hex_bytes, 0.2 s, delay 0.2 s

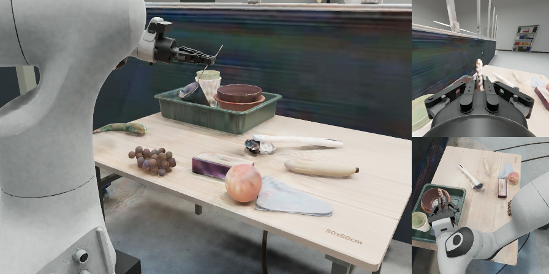R 6 166 1109, 97 19 -17, -17 -1 -99, 14. Camera 363, 0 35 94, 100 0 0

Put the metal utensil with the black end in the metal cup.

7B7800810800800800FE9
